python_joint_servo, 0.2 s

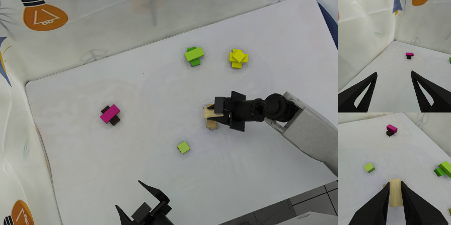R joints 3 -24 28 107 7 -35 42, 449 1 65, 32 69 -65, 91 -42 0, 26. L joints -49 13 -7 -136 17 13 -40, 310 286 171, 84 40 -37, 43 -90 0, 80. Camera 295 185 1251, 17 -6 -98, -35 -94 0
right.servo_j([0.052, -0.426, 0.497, 1.870, 0.117, -0.610, 0.733])
right.gripper.move(0.026)
left.servo_j([-0.855, 0.222, -0.115, -2.382, 0.298, 0.228, -0.703])
left.gripper.move(0.080)

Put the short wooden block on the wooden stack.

right.servo_j([0.052, -0.424, 0.497, 1.861, 0.111, -0.595, 0.735])
right.gripper.move(0.000)
left.servo_j([-0.861, 0.226, -0.105, -2.383, 0.306, 0.229, -0.699])
